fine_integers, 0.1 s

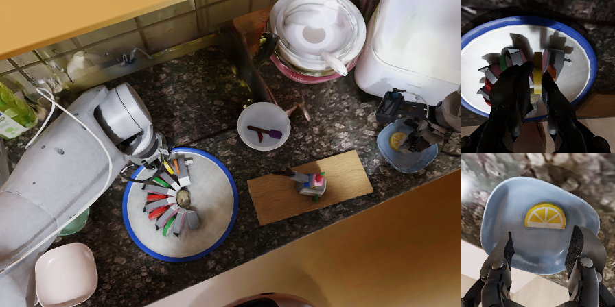R 374 -507 40, 11 8 -99, 63 -78 0, 61. L 517 50 74, 0 -14 -99, 18 -97 13, 7. Camera 238 -5 812, 31 -12 -94, -35 -94 0
37402,-50703,4033,-29157,-10287,-2041,6149,51658,5013,7437,29935,2696,-223,740

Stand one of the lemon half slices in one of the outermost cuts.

37383,-50963,3557,-29126,-10328,-2018,6187,51653,5106,7169,29927,2721,-194,0
